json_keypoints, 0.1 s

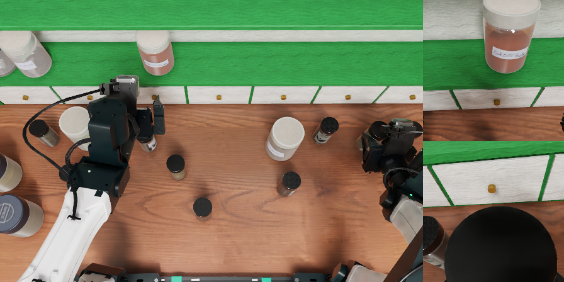R 343 -355 115, 87 7 -48, 6 -100 -3, 43. L 387 200 225, 89 -5 -45, -6 -100 -1, 102. Camera 31 32 906, 36 0 -93, 0 -100 0
{"right": {"points": [238.7, -363.1, 172.8, 341.5, -323.3, 116.0, 345.5, -386.0, 113.9]}, "left": {"points": [280.5, 205.7, 279.6, 383.7, 138.8, 224.8, 390.8, 260.8, 225.4]}}

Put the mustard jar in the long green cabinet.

{"right": {"points": [254.0, -352.9, 205.4, 361.2, -340.0, 152.0, 361.7, -360.0, 151.9]}, "left": {"points": [282.2, 202.7, 288.7, 386.1, 138.4, 235.0, 392.9, 255.1, 235.6]}}
